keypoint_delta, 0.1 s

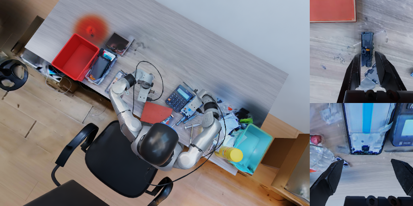R 267 1168 208, 15 98 12, -70 2 71, 82. L -54 1192 247, -6 98 -16, -96 -2 28, 22. Camera 1218, 0 99 15, 100 0 0

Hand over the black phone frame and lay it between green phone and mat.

R500500500500500500500500500 L500490499508499496494499500
